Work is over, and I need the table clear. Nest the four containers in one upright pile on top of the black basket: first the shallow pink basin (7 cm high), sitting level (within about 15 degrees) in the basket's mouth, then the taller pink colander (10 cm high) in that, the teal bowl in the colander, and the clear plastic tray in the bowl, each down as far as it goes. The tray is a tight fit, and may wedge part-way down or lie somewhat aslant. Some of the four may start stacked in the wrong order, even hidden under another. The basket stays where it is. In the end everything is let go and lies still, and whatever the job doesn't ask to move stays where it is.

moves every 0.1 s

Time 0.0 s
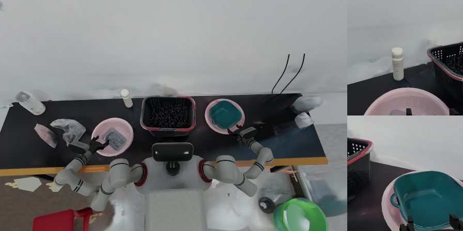C563 R603821386468556576591496541063e593777285 L393792355528555579594503465063e410774271

R501501501497503502475
R503501503494506505475
R504501505491509506485
R505501506490510507500
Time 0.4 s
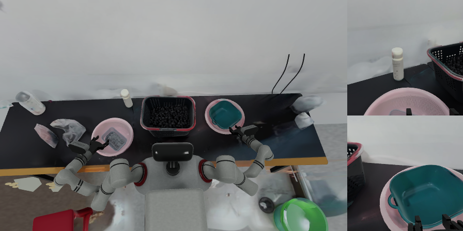C563 R604822387471561573595509530039e594776286 L393792355528555579594503465063e410774271

R505502506490510506500
R505502506490511506500
R504501506491511506500
R505502506491511506500
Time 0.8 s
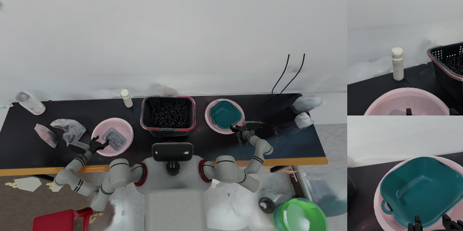C563 R606823389476569568597523510039e596775290 L393792355528555579594503465063e410774271

R505502506490512506500
R504501506491512506500
R504501506491512505500
R504502505491513505500
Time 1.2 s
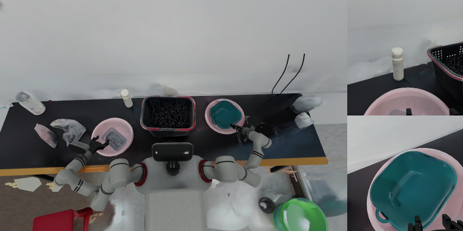C563 R608824392482577562594532487039e598774296 L393792355528555579594503465063e410774271

R504501506492513504500
R505501506492513505500
R505500506492513505500
R505499505492513504500
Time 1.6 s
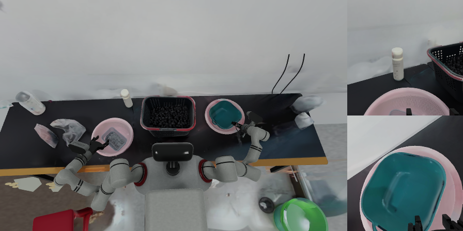C563 R609825394488583555586536463039e599773303 L393792355528555579594503465063e410774271

R504498504492514504500
R505497504492514504500
R505497504493514503500
R505496505494514503500
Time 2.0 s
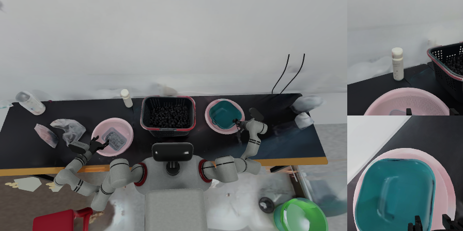C563 R611824395495588547572536441039e599771311 L393792355528555579594503465063e410774271

R503499505494513502500
R504500505495512502500
R502503504497507501500
R502505504498503500500
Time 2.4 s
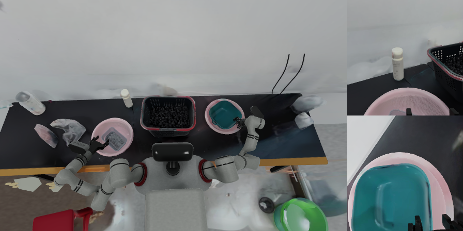C563 R613825397499591542562533429039e599769316 L393792355528555579594503465063e410774271

R500506504
R500506504500502500500
R500506504
R499506504499502501500
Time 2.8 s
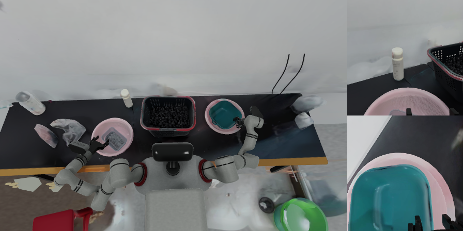C563 R613827398500591541560533427039e598770317 L393792355528555579594503465063e410774271

R499504503
R499501502
hold
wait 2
R501509502
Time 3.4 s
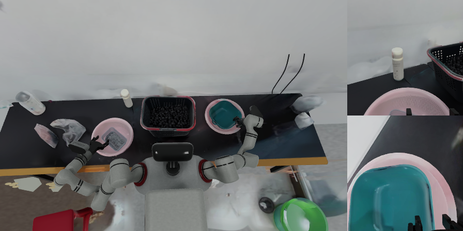C563 R613828399500591541560533427039e597770318 L393792355528555579594503465063e410774271

R503518503500501500500
R502519504
R501515505
R500511505
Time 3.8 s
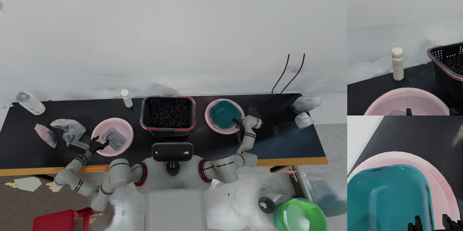C563 R614835400500591541559533426039e596771319 L393792355528555579594503465063e410774271

R500508503
R500506503
R500506504
R499506504
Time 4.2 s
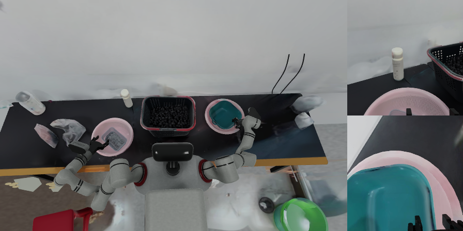C563 R614838401500591541559533426039e595771320 L393792355528555579594503465063e410774271

R499506503
R500506503
R500505503
R499502502
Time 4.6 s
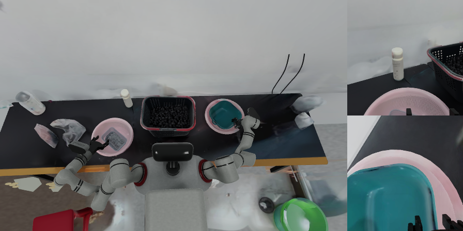C563 R614840402500591541559533426039e594771320 L393792355528555579594503465063e410774271

hold
hold
hold
R500500500500500500461
R500500500500500500461
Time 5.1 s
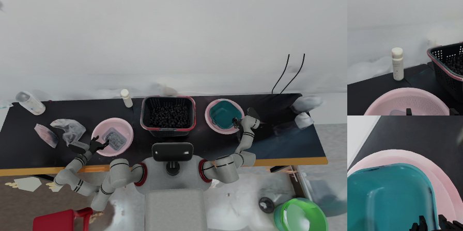C563 R614840402500591541559533426015e594771320 L393792355528555579594503465063e410774271

R500500500500500500476
R500500500500500500495
hold
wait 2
R500488500
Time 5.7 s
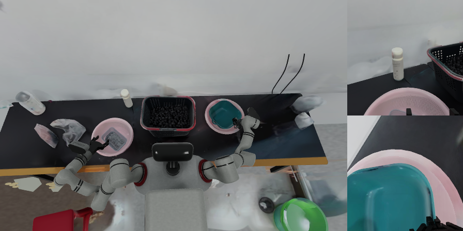C563 R613840402500592540559533426002e595771320 L393792355528555579594503465063e410774271

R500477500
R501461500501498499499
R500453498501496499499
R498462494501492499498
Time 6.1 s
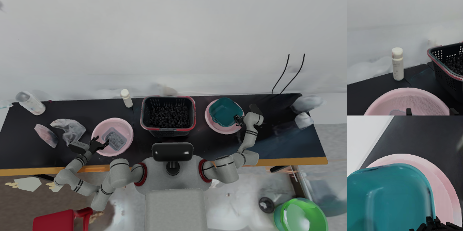C563 R612825401498591541563533430001e598768321 L393792355528555579594503465063e410774271

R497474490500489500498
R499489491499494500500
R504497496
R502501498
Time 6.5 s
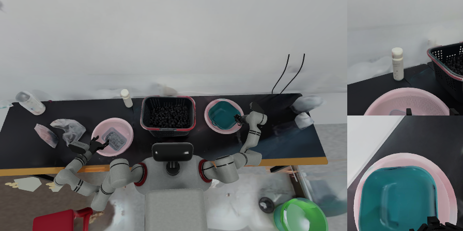C563 R611820399495591541568533435000e600766320 L393792355528555579594503465063e410774271

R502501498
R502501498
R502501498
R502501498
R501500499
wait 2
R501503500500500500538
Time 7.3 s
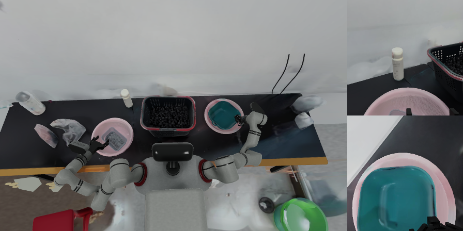C563 R612821399496591541568532434004e600766320 L393792355528555579594503465063e410774271

R501506500500501500538
R501513500500502501529
R501518500500503501510
R502524500500504501500
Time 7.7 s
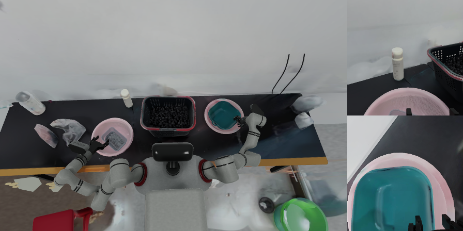C563 R613826399497591541566533432038e599767319 L393792355528555579594503465063e410774271

R501526501501504501500
R500518500
R499514502
R500514505500501500500
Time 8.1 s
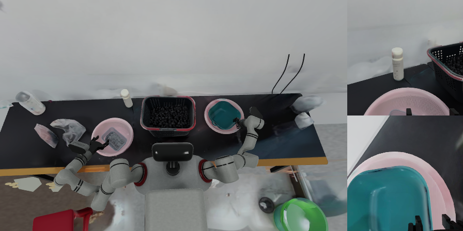C563 R614834399498591541563533430038e597770318 L393792355528555579594503465063e410774271

R498514505
R497508506
R497506505
R497506505
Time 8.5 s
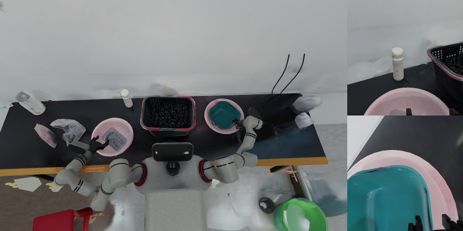C563 R614837400498591541562533429038e596770319 L393792355528555579594503465063e410774271

R497506505
R497505505
R497506505
R497506505
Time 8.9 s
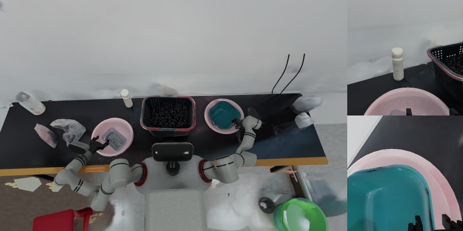C563 R614840401498591541562533429038e595770320 L393792355528555579594503465063e410774271

R497504504
R498501503
R498500503
R498500503
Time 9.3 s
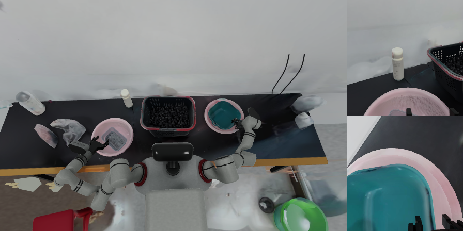C563 R614841402498591541562533429038e595770320 L393792355528555579594503465063e410774271

R498499503
R498499502
R498499501
hold
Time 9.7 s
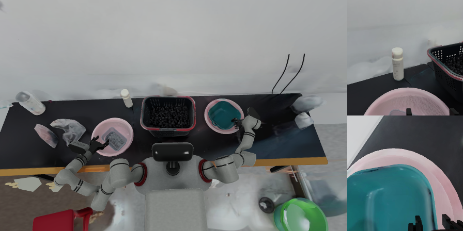C563 R614841402498591541563533430038e595770320 L393792355528555579594503465063e410774271

hold
hold
hold
R500500500500500500462
R500500500500500500462
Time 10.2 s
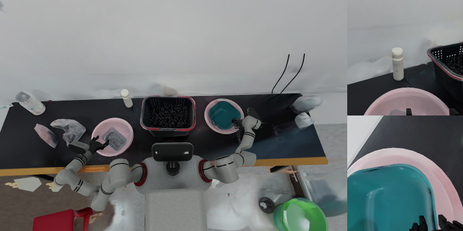C563 R614841402498591541563533430015e595770320 L393792355528555579594503465063e410774271

R500500500500500500476
hold
hold
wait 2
R500488500
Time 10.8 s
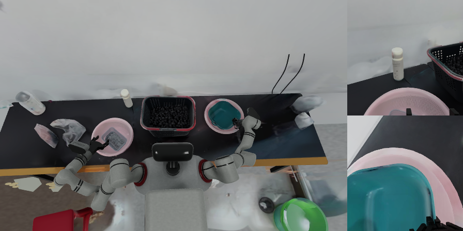C563 R613840402497591541563533430002e595770321 L393792355528555579594503465063e410774271

R500476500
R502461500500498499499
R500452497500495499498
R497460495501491499498
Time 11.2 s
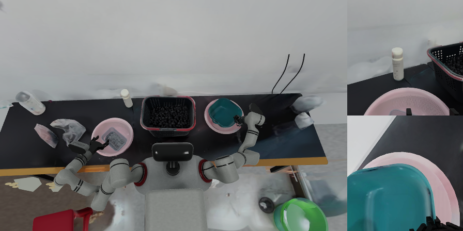C563 R612825401496591540567533433002e599767321 L393792355528555579594503465063e410774271

R496473490501489499498
R498489491500494500498
R503496497
R502499500
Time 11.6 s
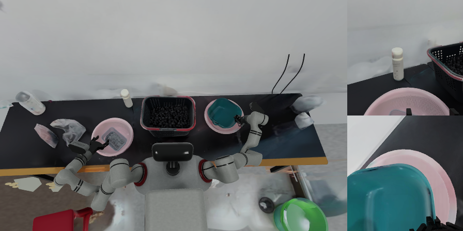C563 R611821399493591540572533438002e601765320 L393792355528555579594503465063e410774271

R502499500
R502499500
R502499500
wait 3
R497495495500495500498
R493490489500490500498
R490489484499486500498
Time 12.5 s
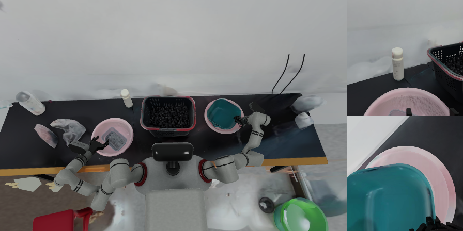C563 R609818396489591539578533446002e603764319 L393792355528555579594503465063e410774271

R489490481499483500498
R488493480500482501498
R488496480500483501498
R487499479499483500498
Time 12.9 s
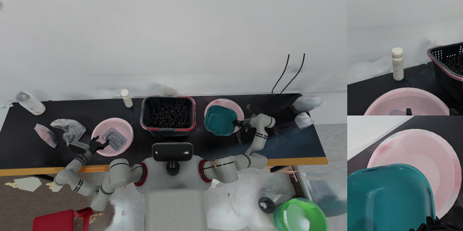C563 R604815388478591535589533469002e606762315 L393792355528555579594503465063e410774271

R487500480499483500498
R487502479499483500498
R487503479499483500498
R485505480499482501498
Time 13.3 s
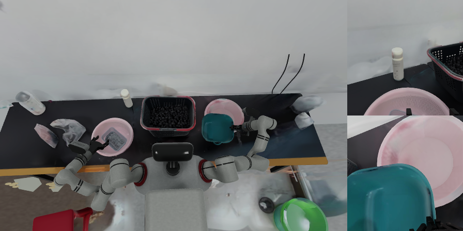C563 R599816380470591528594532494002e607762313 L393792355528555579594503465063e410774271

R484506480499482501498
R482508480499483500498
R479510481499483500498
R473514483499482501498
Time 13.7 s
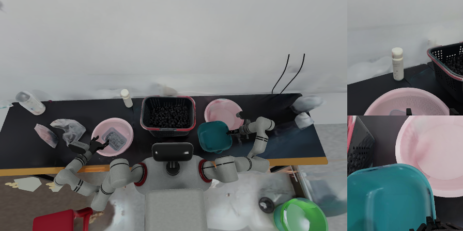C563 R592819372465592519593532518002e607763311 L393792355528555579594503465063e410774271

R470516484499482501498
R467517489499484501498e495506499
R466518493499485501498e494506502
R475513498500489501498
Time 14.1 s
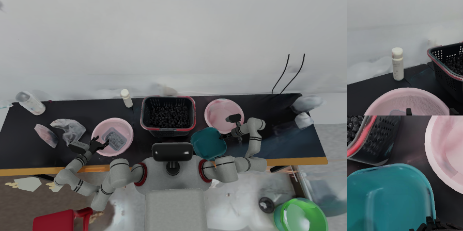C563 R580826368461592510586533539002e604766311 L393792355528555579594503465063e410774271

R479515500500491501498
R480518501500491500498
R480518499500492501499
R485513500500494501498
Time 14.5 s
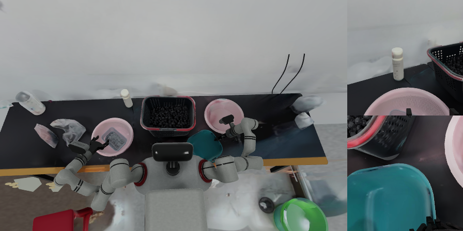C563 R573833367460591506581533549002e601768312 L393792355528555579594503465063e410774271

R491512500
R495511501
R497511500
R497509499
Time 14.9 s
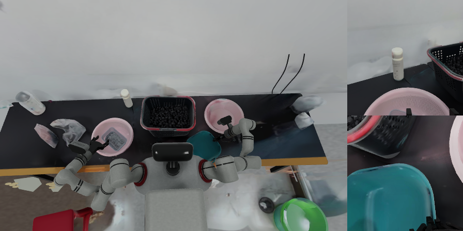C563 R572837368460591505580533550002e600769313 L393792355528555579594503465063e410774271

R497508498
R497508498
R498508498
R498507498
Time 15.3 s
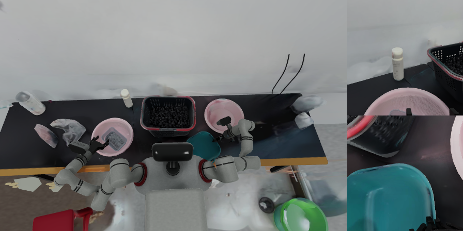C563 R572839368459591505580533550002e599770313 L393792355528555579594503465063e410774271

R498506498
R498504498
R498502498
R498501498
R498501498
R498501498
R498501498
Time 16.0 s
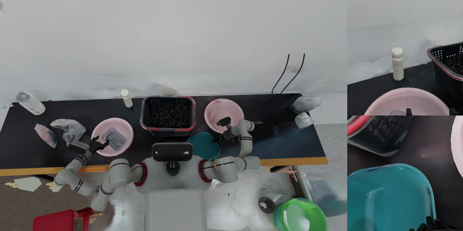C563 R572841368459591505580533550002e599771312 L393792355528555579594503465063e410774271

hold
hold
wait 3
R500500500500499500523
R500500500500499500523
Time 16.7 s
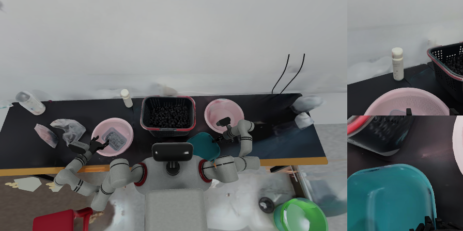C563 R571841367459591504580533550015e599771312 L393792355528555579594503465063e410774271

R500500501500500500516
hold
hold
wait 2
R504491500
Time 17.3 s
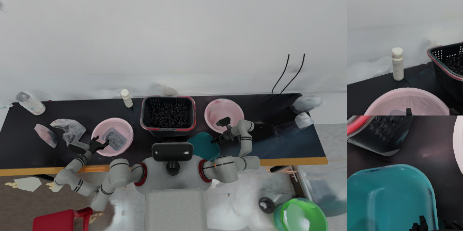C563 R571840367459591504580534550024e599770312 L393792355528555579594503465063e410774271

R508481499
R512478500501502500500
R514480500501504500500
R510489498
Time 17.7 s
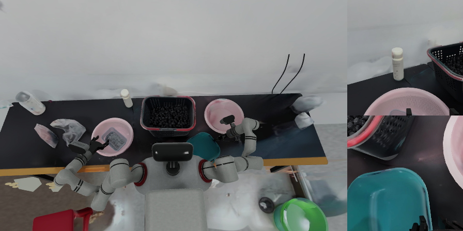C563 R575832368459591507581533548024e602768312 L393792355528555579594503465063e410774271

R504497498
R500500498
hold
R501500498
R501501498
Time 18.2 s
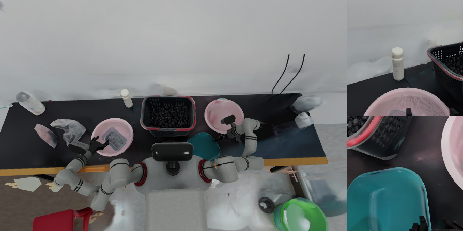C563 R576832367459591507581533548024e602768312 L393792355528555579594503465063e410774271

hold
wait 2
R499501504500508505500e499502496
R500502517500531517500e495509481
R514503532501559531500e489517464
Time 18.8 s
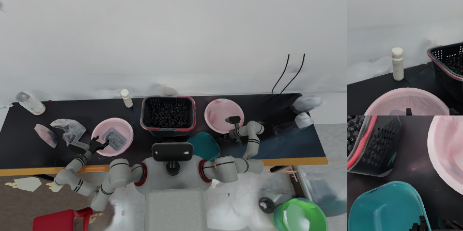C563 R577832373448583522585548519024e601770306 L393792355528555579594503465063e410774271

R548504533502578539500e482520452
R586508516502583540500e478518449
R600512492501574534500e479512457
R574512482501549522500e485507473
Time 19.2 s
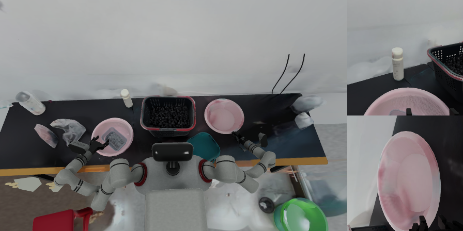C563 R610835378467558575529581450024e595776289 L393792355528555579594503465063e410774271

R529506489501519508500e492503489
R503501499501503502500
R499499502
hold
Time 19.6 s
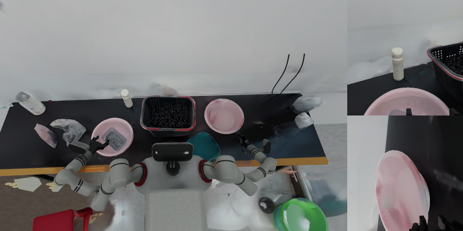C563 R614836377472556578520583448024e593776287 L393792355528555579594503465063e410774271

R499498502
R499499502
hold
hold
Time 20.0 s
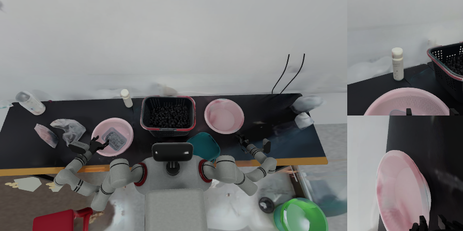C563 R614836377472556578520583448024e593776287 L393792355528555579594503465063e410774271

hold
hold
R499501502500500500519
R498503504499501500519
R497507509499501500512
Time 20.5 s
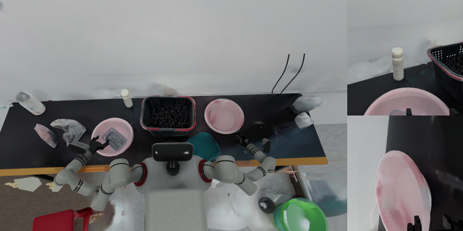C563 R614836378472556578520583447041e593777288 L393792355528555579594503465063e410774271

R495509512
R494511516
R493513518
R495508512
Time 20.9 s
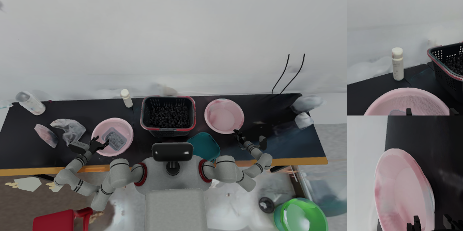C563 R611840384472556578520583447042e592778292 L393792355528555579594503465063e410774271

R496507510
R497509510
R496508511
R496506508
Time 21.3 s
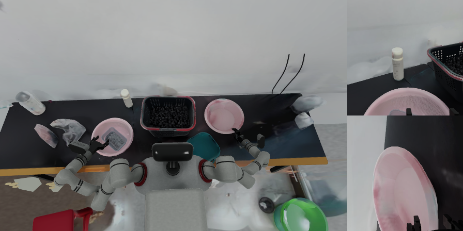C563 R610843388472556578520583447042e592778296 L393792355528555579594503465063e410774271

R497505506
R498505505
R498505505
R498504505
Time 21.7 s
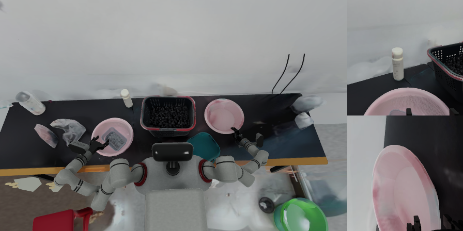C563 R609845390472556578520583447042e592778298 L393792355528555579594503465063e410774271

R498504505
R498504505
R499503503
hold
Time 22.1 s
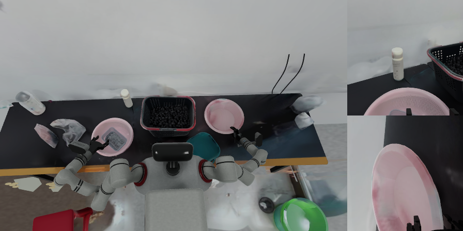C563 R608846392472556578520583447042e592778299 L393792355528555579594503465063e410774271

hold
hold
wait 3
R500500500500500499460
R500500500500500499460
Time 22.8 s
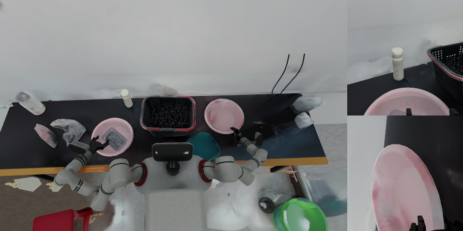C563 R609846392473556578521583448022e592778299 L393792355528555579594503465063e410774271

R500501499499500500471
R500501498499500501486
R500499500500500500487
R501498501501500499487
